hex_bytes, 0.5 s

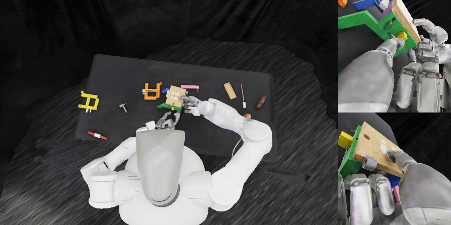R 52 1181 455, -95 2 30, -2 -100 1, 10, tips -40 -86 194, -40 -102 194, -24 -78 98, -3 -82 92, 18 -87 80. L 12 1199 365, 36 -17 92, 92 -7 -38, 18, tips -42 79 195, -42 104 194, -25 75 101, -5 78 96, 15 80 86. Camera 1288, -1 96 30, 100 1 0

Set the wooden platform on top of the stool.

8068008047F37F6812CF87E88248147FB7F0808800800800800800800800800800800800800800800800CB48008008007FD80C805800800800800800800800800800
